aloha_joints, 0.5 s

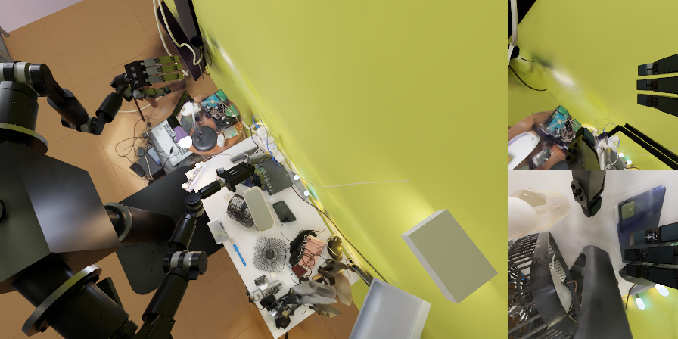R joints 127 -101 -135 -13 101 -42 -105, 456 -94 27, -21 -62 -76, -91 41 -8, 81, tips -112 -53 139, -131 -136 120, -109 -162 138, -85 -183 130. L joints -72 -79 -159 72 -138 -111 -36, 416 444 295, 78 2 -63, 63 -1 78, 114, tips -112 41 144, -161 174 130, -136 197 129, -109 216 121. Camera 393 -329 1278, 13 22 -97, 85 -52 0
[-1.260, -1.373, -2.770, 1.252, -2.400, -1.939, -0.627, 1.00, -0.112, 0.041, 0.144, -0.161, 0.174, 0.130, -0.136, 0.197, 0.129, -0.109, 0.216, 0.121, 2.218, -1.769, -2.354, -0.219, 1.771, -0.731, -1.830, 0.71, -0.112, -0.053, 0.139, -0.131, -0.136, 0.120, -0.109, -0.162, 0.138, -0.085, -0.183, 0.130]

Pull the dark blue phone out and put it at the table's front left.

[-1.262, -1.375, -2.770, 1.261, -2.399, -1.934, -0.633, 1.00, -0.112, 0.041, 0.144, -0.161, 0.174, 0.130, -0.135, 0.196, 0.130, -0.109, 0.215, 0.122, 2.204, -1.793, -2.364, -0.214, 1.763, -0.753, -1.804, 0.70, -0.111, -0.054, 0.138, -0.132, -0.137, 0.120, -0.109, -0.162, 0.138, -0.086, -0.183, 0.130]
